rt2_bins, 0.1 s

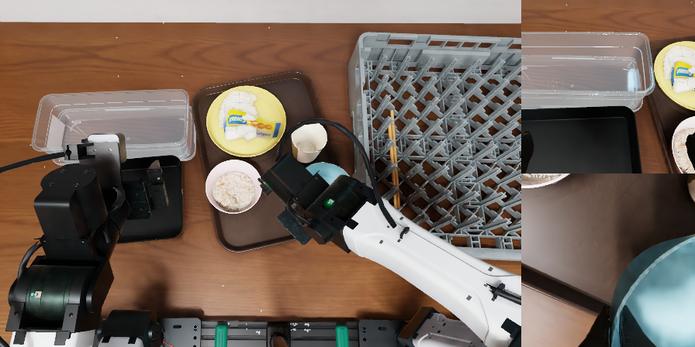R 233 -44 104, 27 4 -96, 68 -71 16, 6. L 267 252 236, 81 4 -59, 5 -100 0, 93. Camera 62 37 789, 34 0 -94, 1 -100 0

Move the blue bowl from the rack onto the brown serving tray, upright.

0 128 128 122 128 128 128 255 128 128 128 128 128 128 0
